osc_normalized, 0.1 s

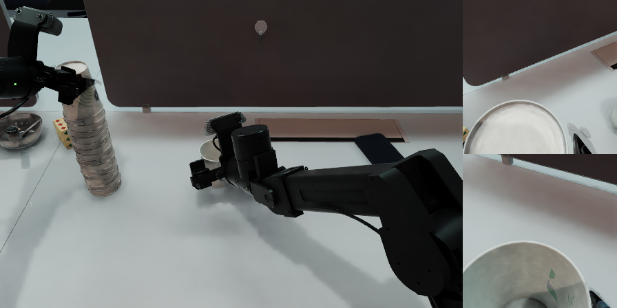R 563 37 59, 81 42 -41, 46 -89 0, 86. L 543 277 257, 79 -44 -43, -49 -87 1, 64. Camera -34 11 583, 76 0 -65, 0 -100 0

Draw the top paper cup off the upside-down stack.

[-0.021, -0.010, 0.015, 0.000, 0.000, 0.000, -0.98, -0.001, -0.003, 0.021, 0.000, -0.002, -0.006, -0.12]
